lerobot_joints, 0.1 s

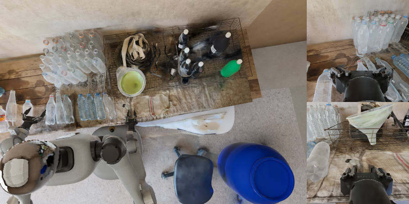R joints -134 70 30 120 15 14 12, 232 -281 12, 91 -5 -42, -6 -100 0, 38. L joints 128 -71 -75 -136 -29 30 31, 308 342 147, 80 -22 -56, -27 -96 -1, 102. Camera 68 -435 1415, 15 -1 -99, -12 -99 0
{"right_j1.pos": -134.3, "right_j2.pos": 69.6, "right_j3.pos": 29.6, "right_j4.pos": 119.9, "right_j5.pos": 14.8, "right_j6.pos": 14.3, "right_j7.pos": 12.5, "right_grip.pos": 37, "left_j1.pos": 128.2, "left_j2.pos": -71.1, "left_j3.pos": -74.9, "left_j4.pos": -136.2, "left_j5.pos": -28.8, "left_j6.pos": 29.6, "left_j7.pos": 30.9, "left_grip.pos": 100}

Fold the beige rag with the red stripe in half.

{"right_j1.pos": -133.5, "right_j2.pos": 69.6, "right_j3.pos": 29.2, "right_j4.pos": 118.8, "right_j5.pos": 14.8, "right_j6.pos": 14.7, "right_j7.pos": 12.5, "right_grip.pos": 36, "left_j1.pos": 128.2, "left_j2.pos": -71.1, "left_j3.pos": -74.9, "left_j4.pos": -136.2, "left_j5.pos": -28.8, "left_j6.pos": 29.6, "left_j7.pos": 30.9, "left_grip.pos": 100}
